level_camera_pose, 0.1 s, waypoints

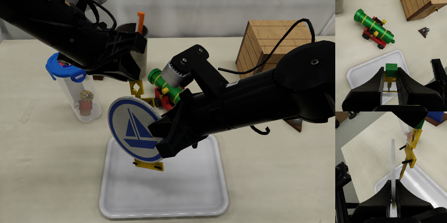R -9 306 214, -73 66 20, 50 30 81, 5. L -62 261 294, 53 81 25, 83 -43 -35, 17. Camera 484, 1 78 63, 100 -2 0
R498576304427566520550530581005 L485565324553581525583457465017

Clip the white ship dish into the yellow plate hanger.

R498580301427566519549530582000 L485565324553581525583457464000
